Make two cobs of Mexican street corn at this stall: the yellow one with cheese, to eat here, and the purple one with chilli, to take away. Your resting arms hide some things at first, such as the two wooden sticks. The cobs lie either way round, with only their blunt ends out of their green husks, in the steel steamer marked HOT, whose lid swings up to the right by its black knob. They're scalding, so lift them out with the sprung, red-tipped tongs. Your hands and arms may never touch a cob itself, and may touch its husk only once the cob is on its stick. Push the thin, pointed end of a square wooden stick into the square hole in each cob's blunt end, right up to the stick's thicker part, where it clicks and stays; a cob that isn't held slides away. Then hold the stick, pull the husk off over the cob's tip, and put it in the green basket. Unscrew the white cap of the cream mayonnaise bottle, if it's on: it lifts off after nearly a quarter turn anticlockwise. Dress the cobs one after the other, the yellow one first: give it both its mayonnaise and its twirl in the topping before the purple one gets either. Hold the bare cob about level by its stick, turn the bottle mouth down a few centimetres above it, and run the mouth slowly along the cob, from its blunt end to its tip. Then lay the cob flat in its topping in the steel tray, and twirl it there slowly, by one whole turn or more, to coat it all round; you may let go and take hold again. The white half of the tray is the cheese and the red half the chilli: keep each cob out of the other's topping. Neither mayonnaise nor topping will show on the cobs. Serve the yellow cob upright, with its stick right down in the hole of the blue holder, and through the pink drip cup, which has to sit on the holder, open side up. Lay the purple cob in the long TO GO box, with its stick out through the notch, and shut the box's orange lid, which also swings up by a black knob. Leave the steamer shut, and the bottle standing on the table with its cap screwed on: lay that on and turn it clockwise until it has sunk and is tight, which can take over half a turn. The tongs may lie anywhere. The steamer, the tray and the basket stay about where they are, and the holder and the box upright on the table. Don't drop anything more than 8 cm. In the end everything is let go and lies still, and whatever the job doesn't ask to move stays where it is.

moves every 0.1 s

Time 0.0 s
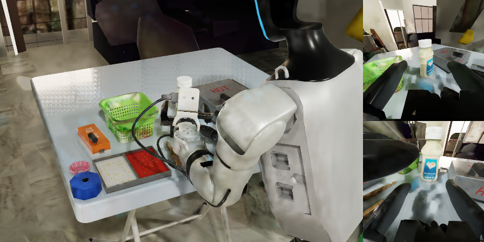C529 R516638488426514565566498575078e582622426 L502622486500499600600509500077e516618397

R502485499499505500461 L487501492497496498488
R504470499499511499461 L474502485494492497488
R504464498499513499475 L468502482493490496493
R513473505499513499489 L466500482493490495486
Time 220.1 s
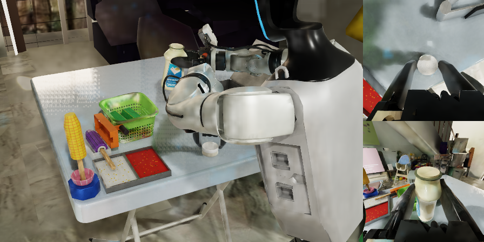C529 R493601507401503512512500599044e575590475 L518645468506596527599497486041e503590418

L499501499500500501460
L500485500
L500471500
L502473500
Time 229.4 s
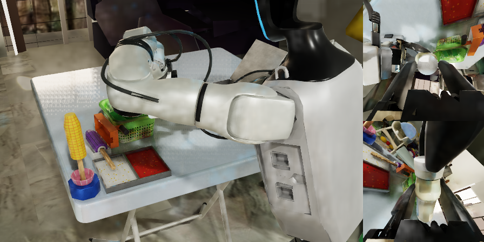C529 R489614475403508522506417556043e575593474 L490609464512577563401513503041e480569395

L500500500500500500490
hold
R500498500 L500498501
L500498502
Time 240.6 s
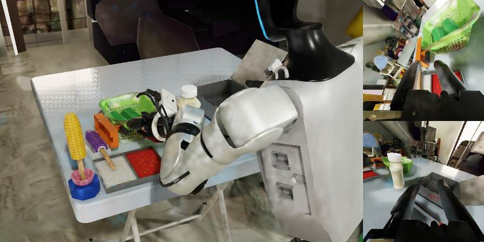C529 R542620499418514555553485583042e603579464 L470629466429538559566566537024e499610397

R538494524506514499490
R538494523506514498494
R538495523506514498495
R539495524506514498495
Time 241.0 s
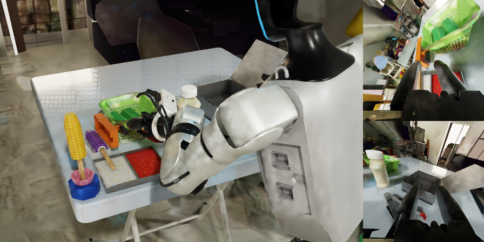C529 R552618505426511566563481575033e604577463 L470630466429538559566566536024e499610397

R539495524506514498500
R541495524506514497500
R541495524506514497500
R539496523505513497500
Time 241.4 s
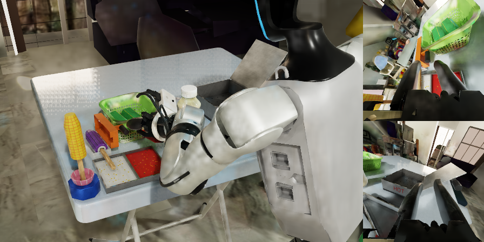C529 R565616514438507578574474562030e605577462 L470630466429538559566566536024e499610397

R528498516504509498500
R525500513503508498500e506504494
R523500511502508498500
R523500512502508497500
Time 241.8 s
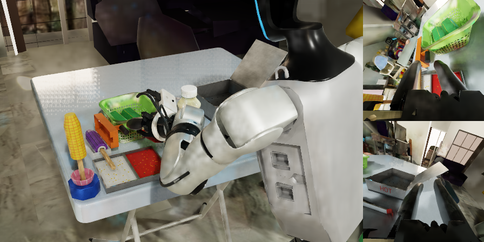C529 R572615517444504583579473555030e607578461 L470630466429538559566566536024e499610397

R519500511502507497500
R518501509502506497500
R517502506501505497500
R516502506501505497500
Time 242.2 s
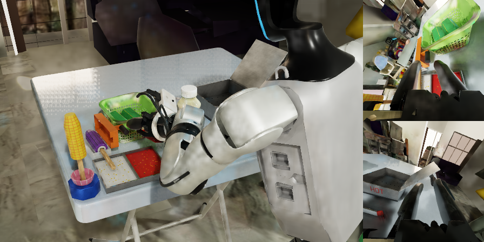C529 R576613520448502586581470550030e607578460 L470630467429538559566566536024e499610397

R515502506500505498500
R515502506500505498500
R514502505500504498500
R512503503500504497500
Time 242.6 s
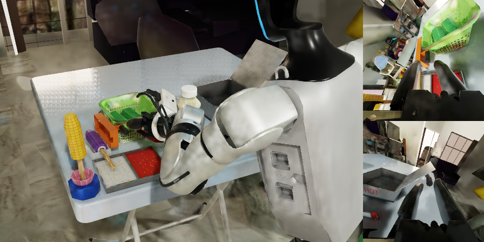C529 R578613522451501587583470548030e607579460 L470630467429538559566566536024e499610397

R510503502500503497500
R508503501500502497500
R507504501500501497500
R507504500
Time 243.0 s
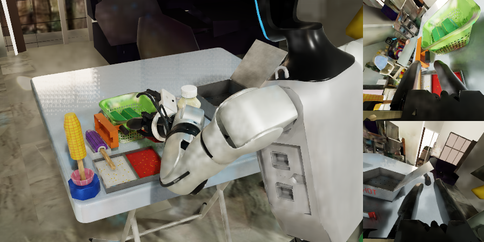C529 R579613522452501587583470546030e607579460 L470630467429538559566566536024e499610397

R507504500499502498500
R504503500
R503502500
R502501500
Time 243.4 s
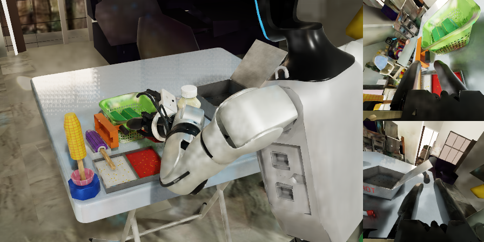C529 R580614522452502588583469546030e607579460 L470630467429538559566566536024e499610397

hold
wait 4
R494499510 L494506504500499499500
R489500519500499500500 L488512508
R488500523 L483514512
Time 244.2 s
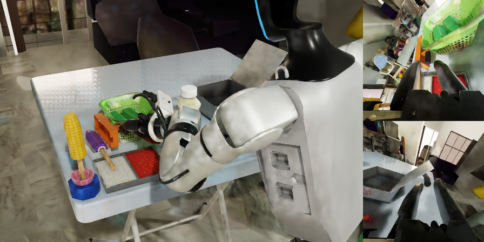C529 R578614525452502588583469546030e607580461 L468631467429539558566566537024e499610398

R491501522 L482512513
R495502515 L488508510
R497501509 L492506505
R499501504 L498503502
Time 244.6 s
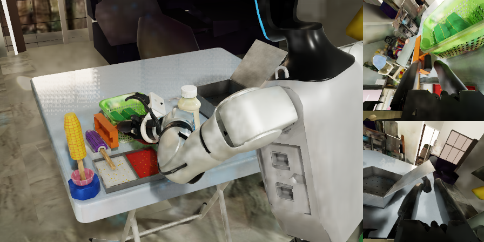C529 R576614531452504588583468546030e605582462 L463634471429539558566565537024e499608402

R499499502
R499498502501500500481 L500500501499500500487
R499498501501500501481 L500500501499500500487
R499498501501500501489 L500500500499500500492
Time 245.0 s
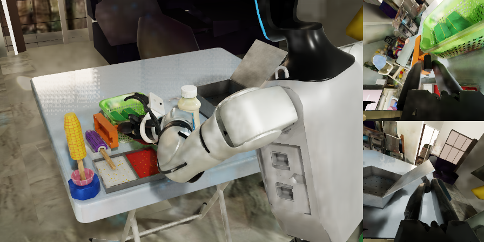C529 R576614531453503588583468546017e605582462 L463634471428539558566565537015e499607402

R498498501501499501494
R498499501500499500494
R498499500500500500494
R488489495499500501504 L496496497499499498506
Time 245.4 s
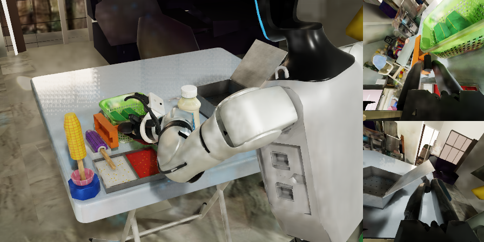C529 R576614531453503588583468546017e605581462 L463634471429539558566566537015e499607402

R477480489497500503500 L491492494498497496500
R472476486496499504500 L489490494498496494500
R467479483495500507500 L487491492498496493500
R465483482495500507500 L485493491498496493500
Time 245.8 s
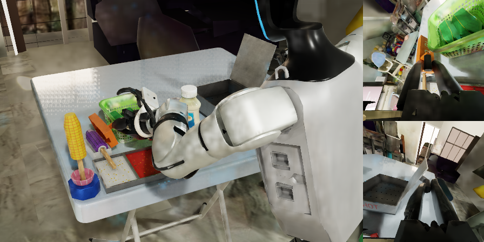C529 R567607527453506588584472547017e602571465 L459631469429544554568564537015e496605402

R465486482495500506500 L485495491498496493500
R465493480495500505500 L485497491498495493500
R465498479495501504500 L484499490498495493500
R466500480495501504500 L483501489498495494500
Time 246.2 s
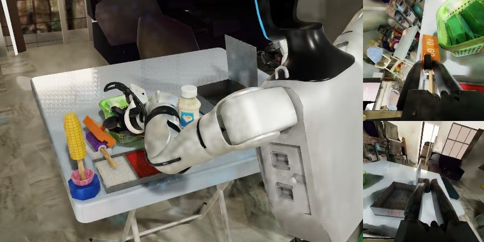C529 R556604521453507588585480548017e598566466 L455630467429550550570560538015e494603402

R467506480495500503500 L483504489498495494500
R466511480495500503500 L484506489497495493500
R468512481496500502500 L485506490498495493500
R471518482497500500500 L488507492498496494500
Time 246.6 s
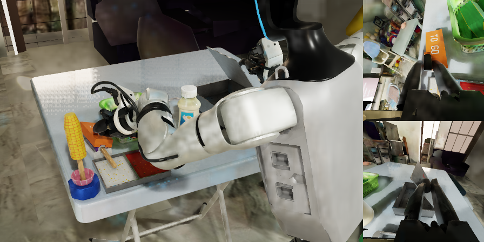C529 R543608514453511587587489548017e601577466 L449632463430557544572557540015e492600402

R473522483497500501500 L491506494499497496500
R474522484497500502500 L493504496500498497500
R479525487498500501500 L494503497500499497500
R484524490498500501500 L495502498500499497500
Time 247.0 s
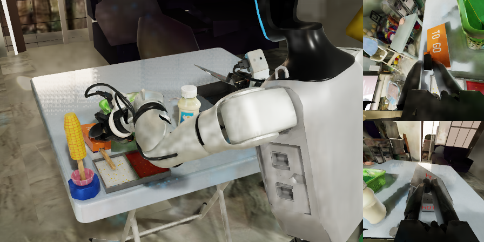C529 R534617509453515587587494548017e598591465 L447633461431560542573556540014e492600402

R487522492498500502500 L495502498500498497500
R490518494 L496502498
R493511496 L497501499
R495509497500501501500 L498501500
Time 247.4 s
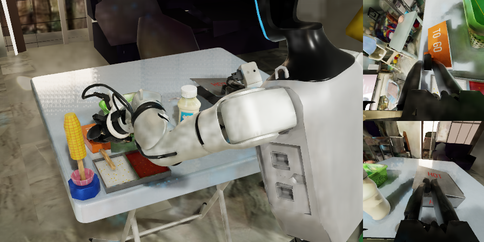C529 R531623507453516587587496548017e595598464 L446634461432561540573555541014e492599403

R496507497 L498501500
R496507498
R497503498500500502500 L499500501
R497502499
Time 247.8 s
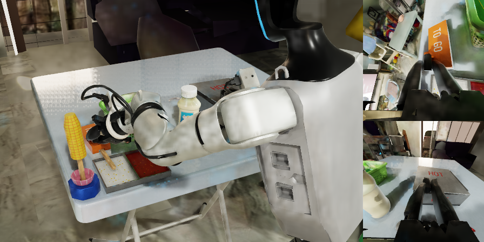C529 R530627506453517587588496548017e594601463 L446635461432561540573555541014e492599403

R497502499
R497504498500500503500
R497504498e498509494
R498501499
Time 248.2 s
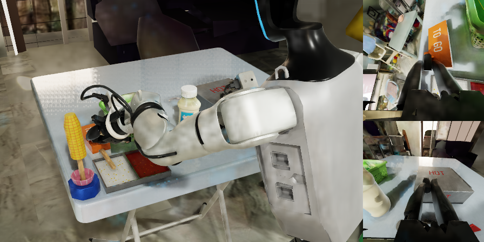C529 R530629506453517587588498548017e593603462 L446635461432561540573554541014e491599403

R498499499
R498499499
R498499499
R498499499
R498499499
R498499498
R498498498
R498498498
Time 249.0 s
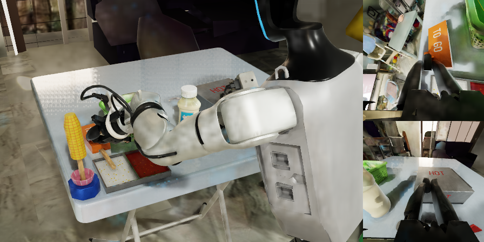C529 R530629506453516587588498548017e593603461 L446635461432561540573554542014e491599403

R498499499500500501515 L500500500500500500514
R498499499500500501515 L500500500500500500509
R498498498500500501511
R497497498
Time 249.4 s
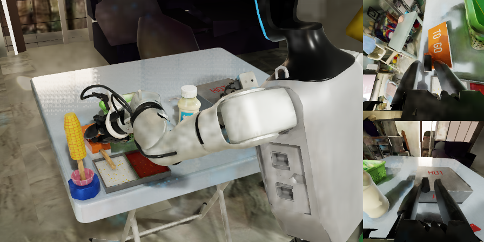C529 R530629506454517587588498547031e593603461 L446634461432561541573554542024e491599403

R497498498
R498498498
R498498499
R504492489 L511490496501501500500
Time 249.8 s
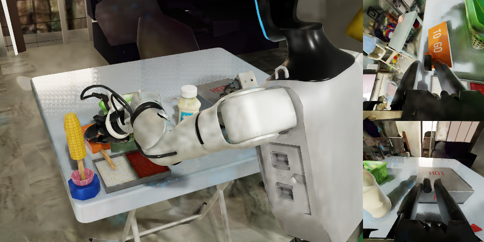C529 R530628505453516587588499547032e594603461 L446634461432561541573554542024e491599402

R510486479 L521480494503502501500
R512484475 L525475494504503501500
R511479479500499500511 L531472499508506502500
R512476483499499500511 L535470501511508503500
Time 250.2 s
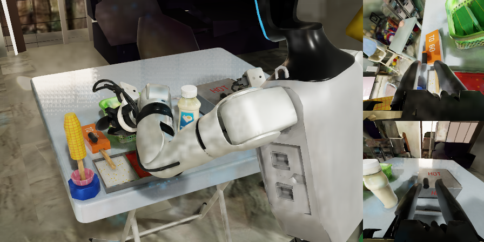C529 R534622498453516587588498548039e598599461 L455627460433557548574553541024e491603398

R514477488499499500524 L534473503513509504517
R514482491498500501519 L528475503513509505517
R514485494499501501528 L523481503512509504529
R514484494499501501519 L520484502512509504520
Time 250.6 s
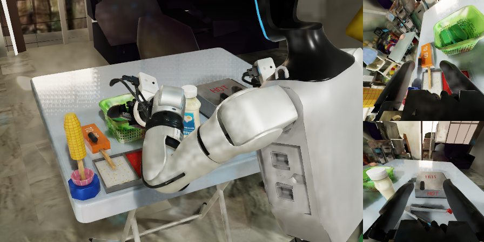C529 R539616495453516587588498548072e602591462 L464619460437546562576551540053e493607393

R510490496499500501510 L517489503510507503530
R505496498 L513492502508506502520
L509493502506504502512
R501502500 L507494500505503502500
